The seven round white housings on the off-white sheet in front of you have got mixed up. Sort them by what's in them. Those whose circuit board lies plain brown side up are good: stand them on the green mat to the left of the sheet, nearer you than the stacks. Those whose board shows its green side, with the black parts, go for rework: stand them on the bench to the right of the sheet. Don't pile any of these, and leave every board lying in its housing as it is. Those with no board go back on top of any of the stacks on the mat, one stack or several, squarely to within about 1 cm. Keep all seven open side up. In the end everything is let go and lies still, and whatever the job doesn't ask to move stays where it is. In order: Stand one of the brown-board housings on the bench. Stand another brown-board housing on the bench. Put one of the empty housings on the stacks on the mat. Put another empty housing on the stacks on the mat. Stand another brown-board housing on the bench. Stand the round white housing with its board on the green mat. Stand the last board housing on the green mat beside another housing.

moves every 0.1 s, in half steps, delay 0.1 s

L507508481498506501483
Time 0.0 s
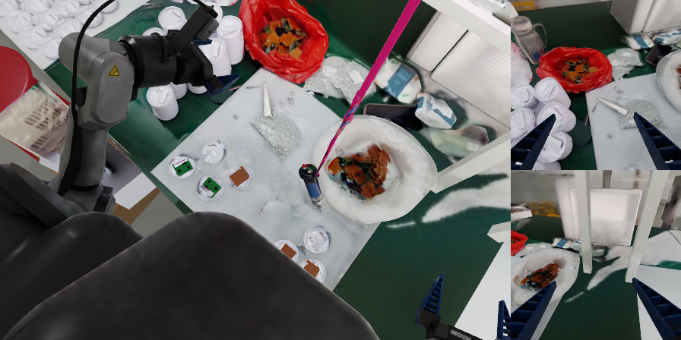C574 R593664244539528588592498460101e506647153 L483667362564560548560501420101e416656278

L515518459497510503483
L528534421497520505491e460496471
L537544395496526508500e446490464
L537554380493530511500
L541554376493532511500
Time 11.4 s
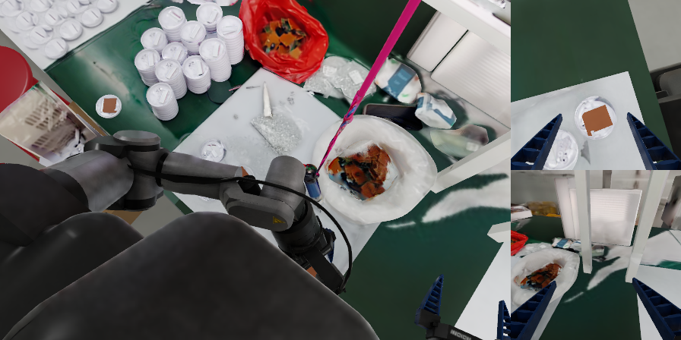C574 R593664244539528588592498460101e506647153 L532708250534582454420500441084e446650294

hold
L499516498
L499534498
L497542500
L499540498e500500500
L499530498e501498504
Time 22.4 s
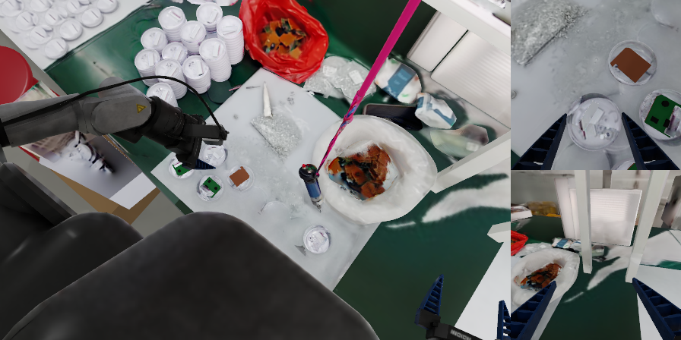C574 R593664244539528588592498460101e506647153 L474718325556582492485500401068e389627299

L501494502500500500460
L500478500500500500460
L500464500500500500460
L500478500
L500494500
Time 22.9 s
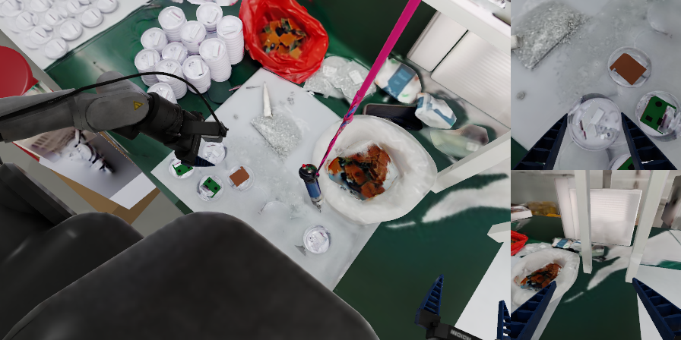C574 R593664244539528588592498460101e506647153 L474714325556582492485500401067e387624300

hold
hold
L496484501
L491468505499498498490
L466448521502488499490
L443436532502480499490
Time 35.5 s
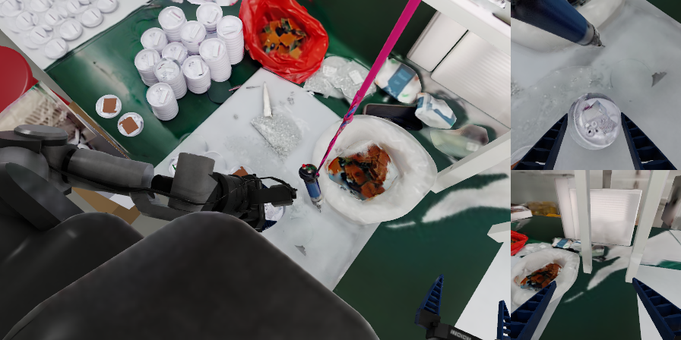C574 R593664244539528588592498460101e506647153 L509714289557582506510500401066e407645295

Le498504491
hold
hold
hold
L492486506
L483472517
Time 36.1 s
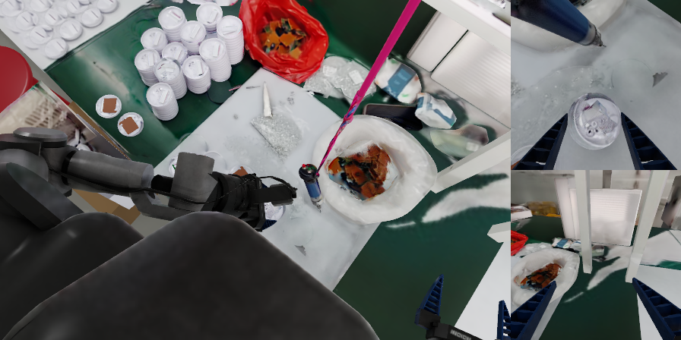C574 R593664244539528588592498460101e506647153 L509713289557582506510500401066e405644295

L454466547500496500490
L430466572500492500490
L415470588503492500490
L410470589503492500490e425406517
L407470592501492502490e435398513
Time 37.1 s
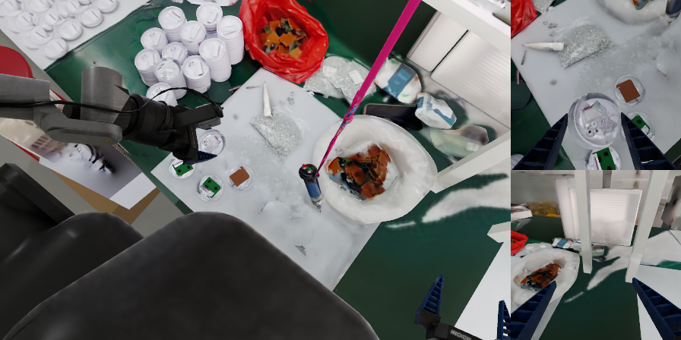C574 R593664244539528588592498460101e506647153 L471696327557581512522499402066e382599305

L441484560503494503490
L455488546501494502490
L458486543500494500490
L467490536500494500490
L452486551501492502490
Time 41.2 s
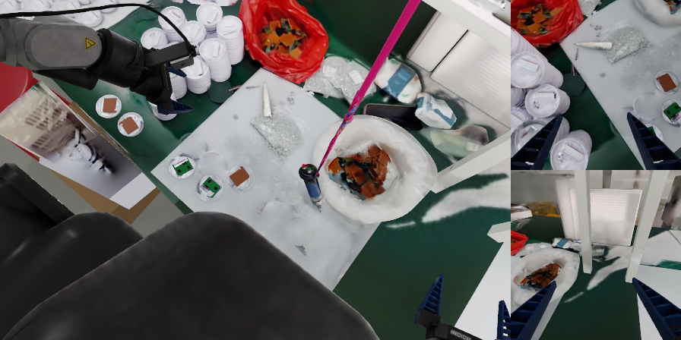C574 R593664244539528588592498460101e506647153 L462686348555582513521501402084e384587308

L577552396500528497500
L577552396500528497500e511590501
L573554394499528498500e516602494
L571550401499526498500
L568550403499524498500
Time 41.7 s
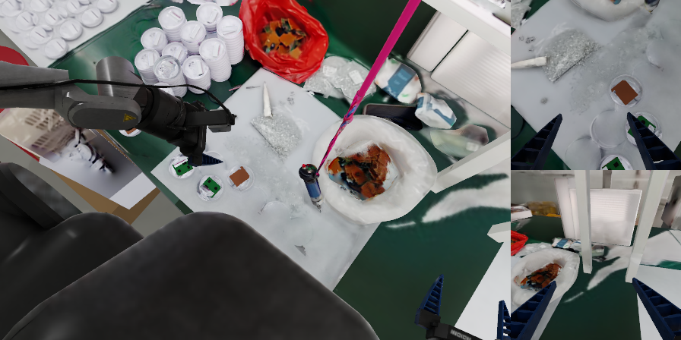C574 R593664244539528588592498460101e506647153 L480701322557582499497501400084e387607309

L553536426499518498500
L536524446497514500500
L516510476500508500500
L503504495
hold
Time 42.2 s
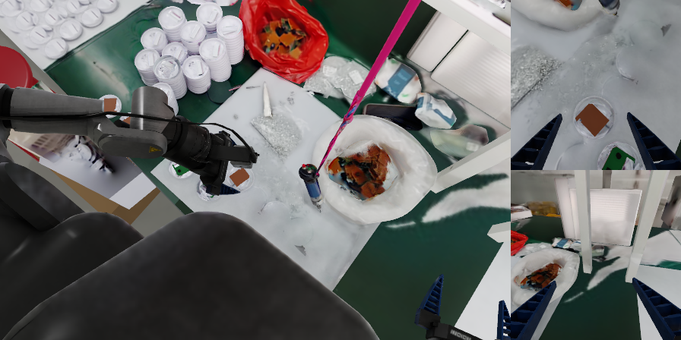C574 R593664244539528588592498460101e506647153 L490708308557582491485500401084e393621307

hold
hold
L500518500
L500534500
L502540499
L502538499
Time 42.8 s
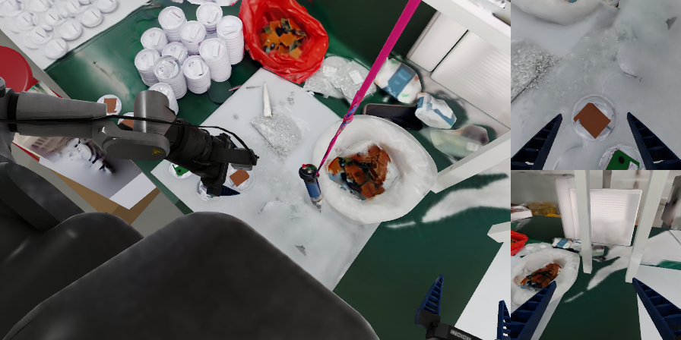C574 R593664244539528588592498460101e506647153 L490713308557582491484500401084e394623307

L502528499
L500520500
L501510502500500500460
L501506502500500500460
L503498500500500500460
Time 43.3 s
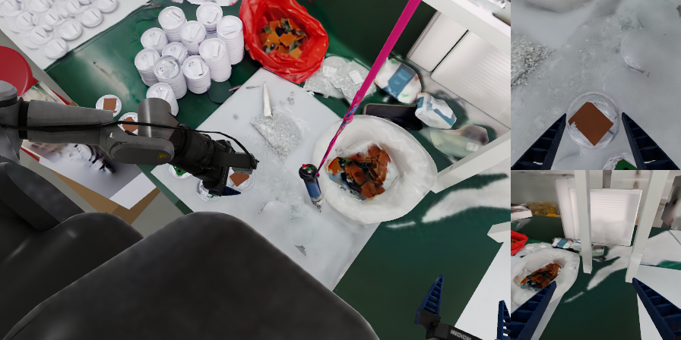C574 R593664244539528588592498460101e506647153 L490718308557582491484500401069e396627306

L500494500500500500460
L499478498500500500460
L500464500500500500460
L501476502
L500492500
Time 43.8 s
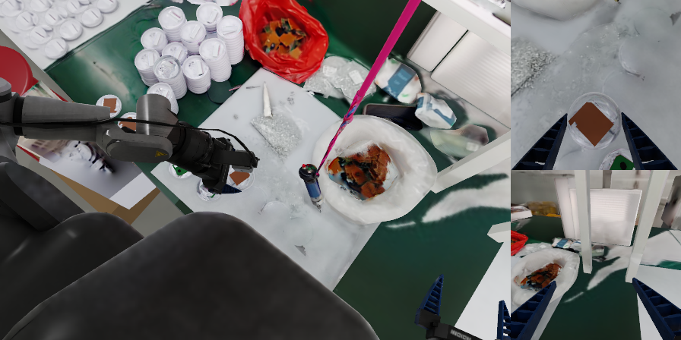C574 R593664244539528588592498460101e506647153 L490714308557582491484501401067e395624306

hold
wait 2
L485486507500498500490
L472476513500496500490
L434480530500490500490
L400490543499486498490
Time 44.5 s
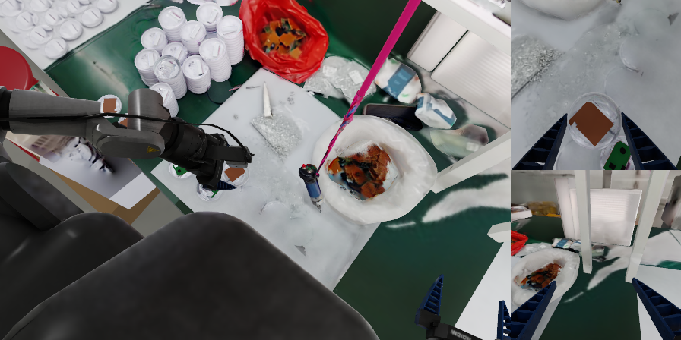C574 R593664244539528588592498460101e506647153 L486711310557582493486501401067e391619307

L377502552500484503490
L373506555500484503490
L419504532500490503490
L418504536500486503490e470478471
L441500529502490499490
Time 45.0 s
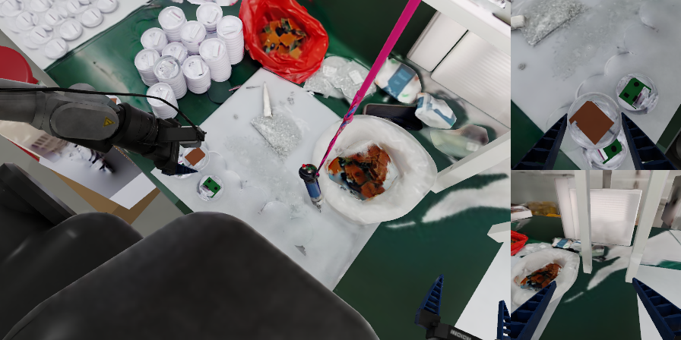C574 R593664244539528588592498460101e506647153 L461710321558582498497500400067e382603304

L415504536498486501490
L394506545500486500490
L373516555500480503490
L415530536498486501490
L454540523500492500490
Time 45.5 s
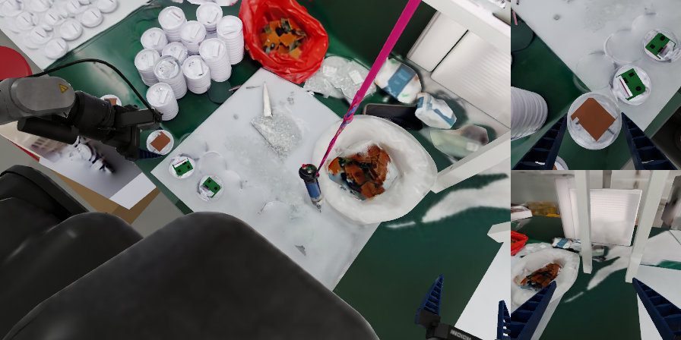C574 R593664244539528588592498460101e506647153 L437712331557582505508500400067e374604293

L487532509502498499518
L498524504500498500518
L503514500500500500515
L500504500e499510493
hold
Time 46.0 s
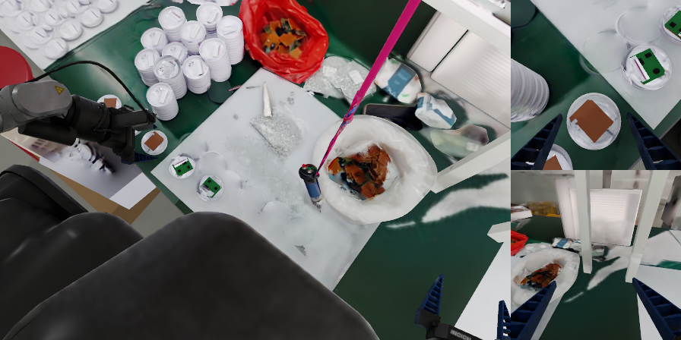C574 R593664244539528588592498460101e506647153 L434718333557582506510500401084e375611290

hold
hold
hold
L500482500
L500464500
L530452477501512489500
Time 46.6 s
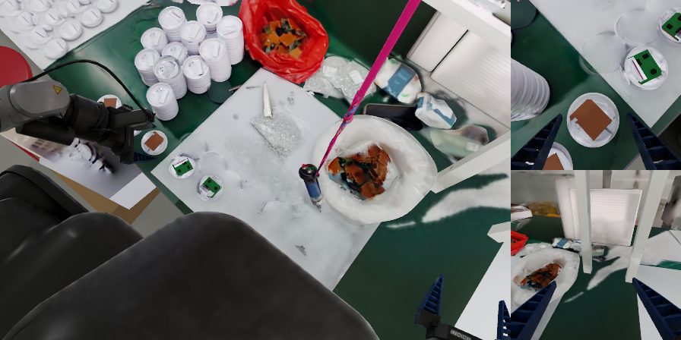C574 R593664244539528588592498460101e506647153 L433716333557582506510500401084e374611289

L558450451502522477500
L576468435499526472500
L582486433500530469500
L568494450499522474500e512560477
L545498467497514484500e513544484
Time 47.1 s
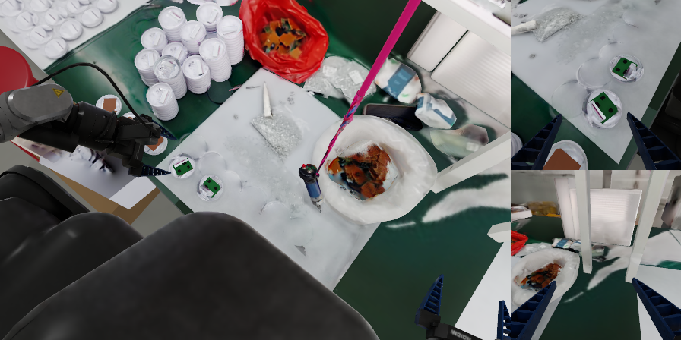C574 R593664244539528588592498460101e506647153 L449708319573568492489500401084e373614285

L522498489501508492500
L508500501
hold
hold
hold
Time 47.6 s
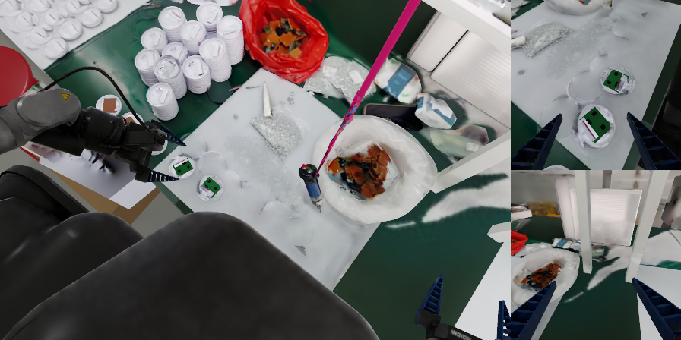C574 R593664244539528588592498460101e506647153 L453708316576564488485500401084e375620283

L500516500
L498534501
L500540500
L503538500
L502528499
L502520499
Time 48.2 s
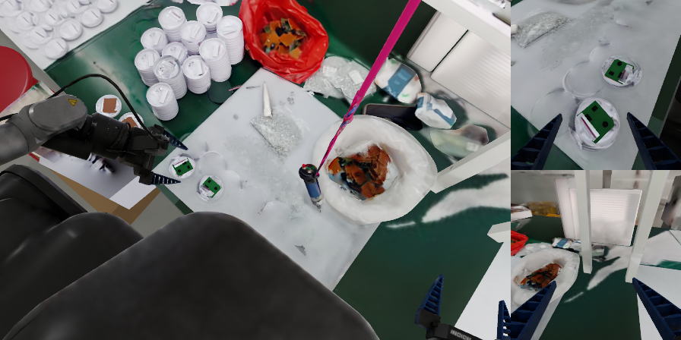C574 R593664244539528588592498460101e506647153 L453716316576564488484500401084e378625283

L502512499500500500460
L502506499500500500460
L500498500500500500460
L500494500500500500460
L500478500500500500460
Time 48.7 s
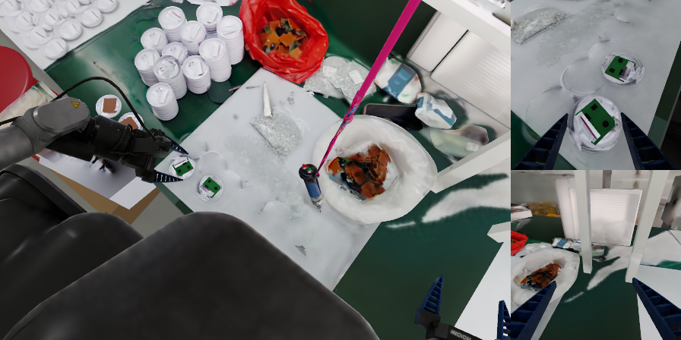C574 R593664244539528588592498460101e506647153 L453718316576564488484500401067e378627282

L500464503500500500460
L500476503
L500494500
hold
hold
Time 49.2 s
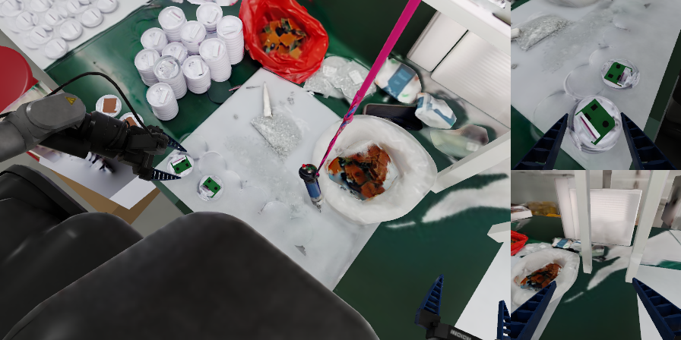C574 R593664244539528588592498460101e506647153 L453713316576564488484501401067e377623283

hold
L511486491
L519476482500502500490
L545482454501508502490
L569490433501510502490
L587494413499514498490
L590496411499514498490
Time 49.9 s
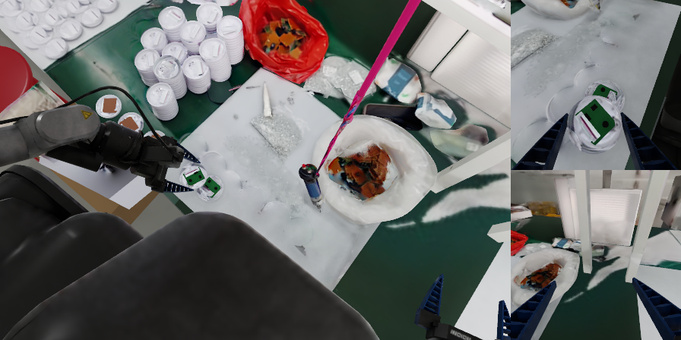C574 R593664244539528588592498460101e506647153 L464710306575565485480500402067e376621284

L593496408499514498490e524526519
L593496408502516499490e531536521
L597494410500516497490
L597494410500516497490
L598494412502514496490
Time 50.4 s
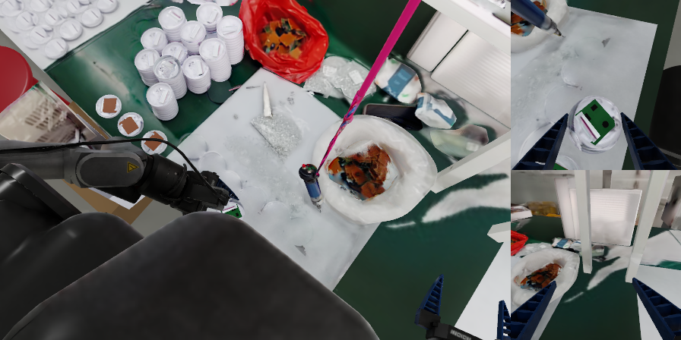C574 R593664244539528588592498460101e506647153 L488710283572565476469500405067e384629288

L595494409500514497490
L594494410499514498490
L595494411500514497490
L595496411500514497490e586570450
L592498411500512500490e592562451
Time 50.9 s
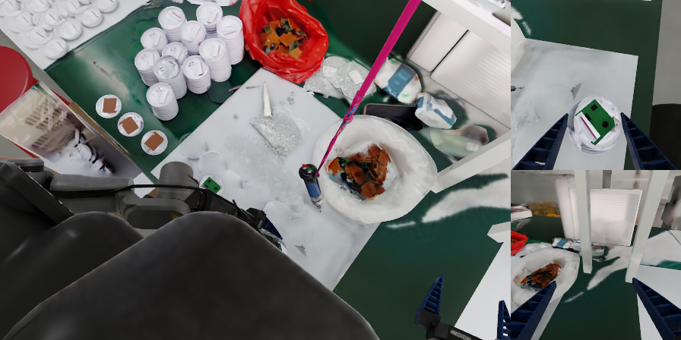C574 R593664244539528588592498460101e506647153 L512710260569564467457501410067e401648281

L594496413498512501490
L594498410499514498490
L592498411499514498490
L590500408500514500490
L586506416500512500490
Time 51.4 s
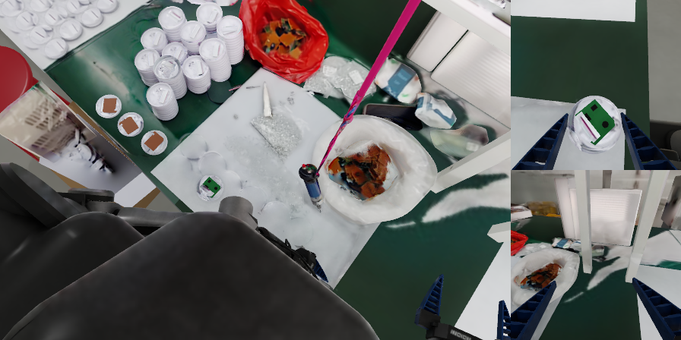C574 R593664244539528588592498460101e506647153 L536710237565564459447500415067e426659271

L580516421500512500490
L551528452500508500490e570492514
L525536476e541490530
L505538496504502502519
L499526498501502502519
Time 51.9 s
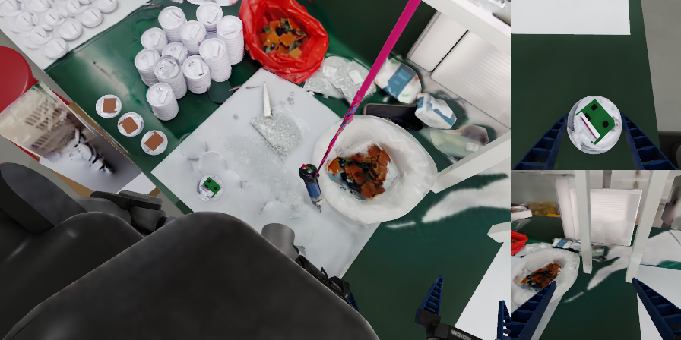C574 R593664244539528588592498460101e506647153 L550716223563564455442500419068e444659270

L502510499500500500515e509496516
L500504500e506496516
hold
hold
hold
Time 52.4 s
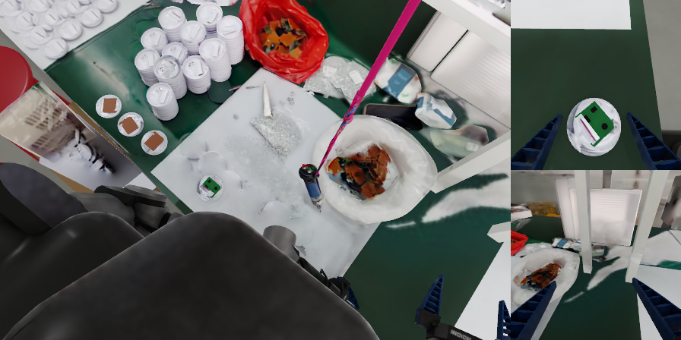C574 R593664244539528588592498460101e506647153 L550718223562564455441500419084e445659272

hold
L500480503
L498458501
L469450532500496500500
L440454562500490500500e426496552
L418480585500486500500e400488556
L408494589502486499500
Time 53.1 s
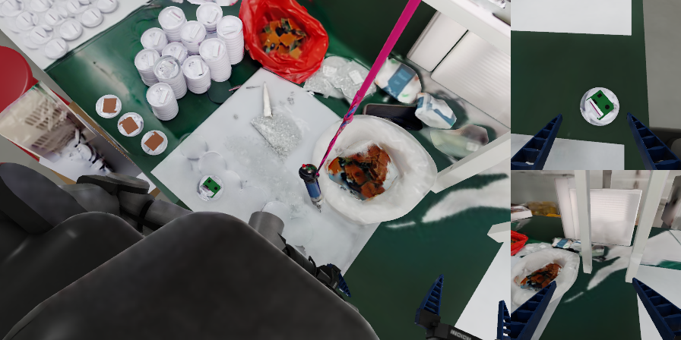C574 R593664244539528588592498460101e506647153 L542708231565564458446500416084e435658278

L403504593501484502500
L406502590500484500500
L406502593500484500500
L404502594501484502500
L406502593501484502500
